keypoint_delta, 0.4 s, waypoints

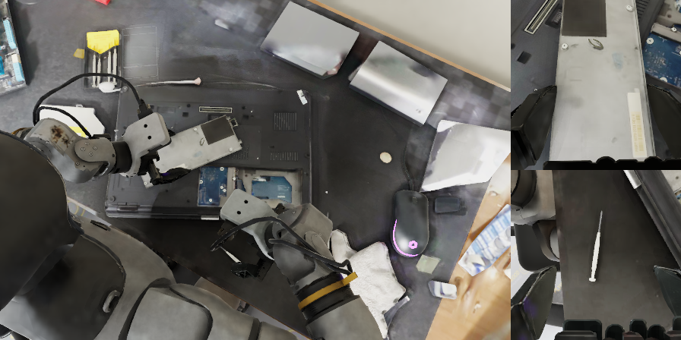R -5 709 87, -42 91 -5, 50 27 82, 81. L -132 711 252, 67 68 31, 41 1 -91, 69. Camera 765, 0 95 30, 100 0 0

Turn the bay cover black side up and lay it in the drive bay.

R503489510500502499498498513 L494479507512476504524488484
